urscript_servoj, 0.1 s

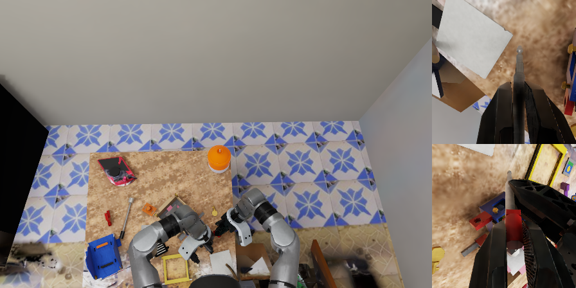R joints -88 -33 81 40 -79 -76 -32, 247 -18 109, -34 54 -77, -41 65 64, 10. L joints -83 34 -80 15 63 -71 -18, 216 19 67, -17 -24 -96, 71 64 -29, 8. Camera 73 13 1146, 44 -3 -90, -3 -100 2
servoj([-1.5319, -0.5675, 1.4219, 0.7058, -1.3830, -1.3264, -0.5527]) # right
rq_move(223) # right
servoj([-1.4573, 0.5886, -1.4017, 0.2630, 1.1003, -1.2347, -0.3192]) # left
rq_move(231) # left

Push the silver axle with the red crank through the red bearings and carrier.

servoj([-1.5302, -0.5677, 1.4211, 0.7058, -1.3812, -1.3270, -0.5495]) # right
rq_move(255) # right
servoj([-1.4566, 0.5942, -1.4025, 0.2576, 1.1017, -1.2337, -0.3162]) # left
rq_move(190) # left
